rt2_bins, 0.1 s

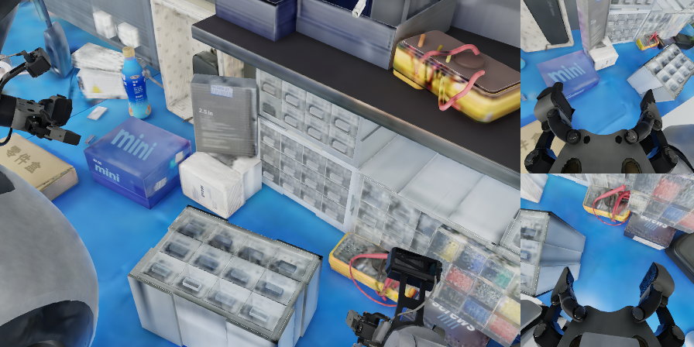R 435 -285 169, 56 41 -72, 45 -88 -15, 121. L 340 367 272, 77 -43 -48, -38 -90 21, 121. Camera 1 -416 851, 55 50 -67, 67 -74 0

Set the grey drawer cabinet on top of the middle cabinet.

0 125 132 128 129 136 134 0 126 117 124 125 136 125 0
